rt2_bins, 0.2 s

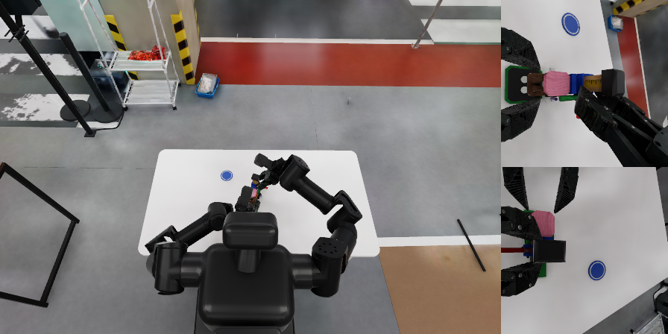R 507 -42 156, 17 47 -86, 96 -29 3, 30. L 433 -6 117, 71 -20 -68, -28 -96 -2, 47. Camera -189 -4 1384, 54 0 -84, 1 -100 1

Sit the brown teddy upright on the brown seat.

0 128 128 128 128 128 128 149 128 128 128 128 128 128 125
